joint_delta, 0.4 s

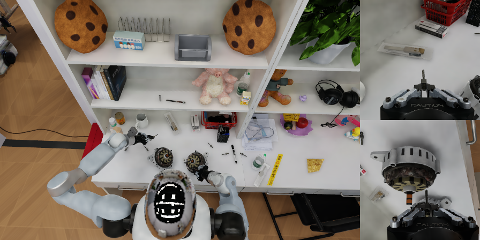R joints -85 68 28 137 142 32 70, 353 -89 143, 51 50 -70, -86 36 -37, 10. L joints 23 -30 32 -92 -52 26 22, 573 184 104, 50 -55 -67, -75 -66 -2, 10. Camera -143 -26 1368, 57 2 -82, 5 -100 1

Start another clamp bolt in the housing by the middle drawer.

R532482521498521510539490 L426514596504882267585490
